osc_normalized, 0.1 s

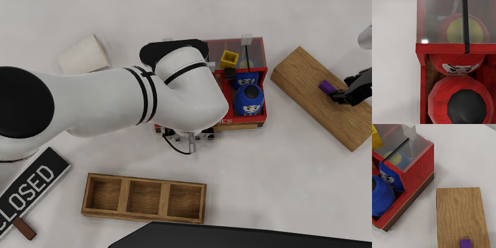R 409 -289 89, 32 24 -91, 61 -80 0, 35. L 368 -4 23, 16 -1 -99, -1 -100 1, 30. Camera 105 21 764, 36 -3 -93, -8 -100 0

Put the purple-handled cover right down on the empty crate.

[0.013, 0.018, -0.036, 0.000, 0.000, 0.000, -0.06, 0.000, 0.000, 0.000, 0.000, 0.000, 0.000, 0.07]
